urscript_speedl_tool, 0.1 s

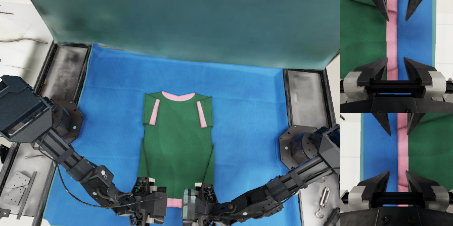R 74 810 14, -52 85 5, 8 -1 100, 35. L -24 807 25, 54 84 -4, -8 1 -100, 35. Camera 852, 2 92 40, 100 -2 0

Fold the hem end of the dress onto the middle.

speedl(in_tool([-0.004, 0.003, -0.001, 0.01, -0.02, 0.00]), a=5) # right
rq_move(127) # right
speedl(in_tool([0.000, 0.000, 0.000, 0.00, 0.00, 0.00]), a=5) # left
rq_move(126) # left
